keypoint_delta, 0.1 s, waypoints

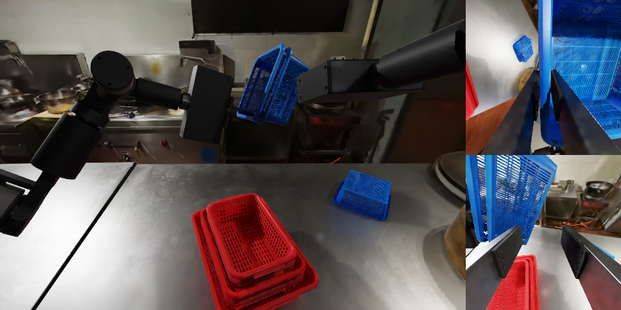R 167 133 455, -20 44 87, 98 3 21, 46. L 41 203 523, 89 35 28, 25 -91 34, 12. Base. Camera 580, -1 51 86, 100 1 0

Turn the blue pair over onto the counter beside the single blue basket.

R438453489502458516490490504 L506501515503484498513464506 B500500500
